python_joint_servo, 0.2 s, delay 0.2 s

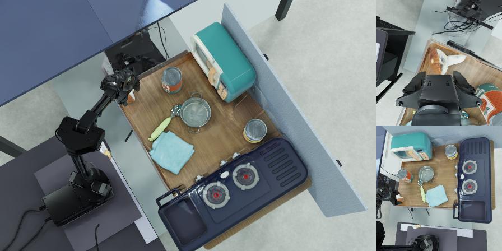R joints 41 11 25 3 53 -76, 229 210 68, -1 0 -100, 91 42 -1, 50. Camera 174 -282 1475, 12 21 -97, 88 -48 0
arm.servo_j([0.715, 0.189, 0.443, 0.057, 0.929, -1.332])
arm.gripper.move(0.050)

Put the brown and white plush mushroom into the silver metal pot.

arm.servo_j([0.704, 0.220, 0.476, 0.062, 0.872, -1.358])
